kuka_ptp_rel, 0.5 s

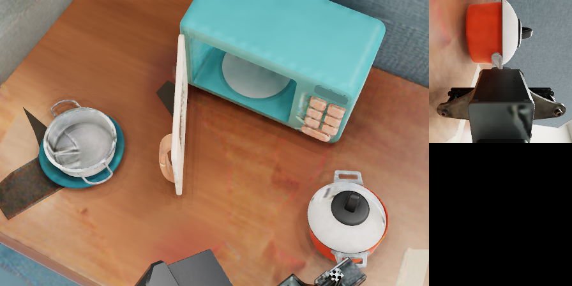R joints -30 29 59 -7 -84 -94, 298 -150 52, 92 -38 -9, 12 5 99, 3. Camera 82 -108 768, 36 20 -91, 49 -87 0

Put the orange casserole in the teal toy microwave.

PTP_REL {A1 -0.44, A2 -3.54, A3 1.87, A4 -3.22, A5 -0.21, A6 5.23}
GRIP(0.0)
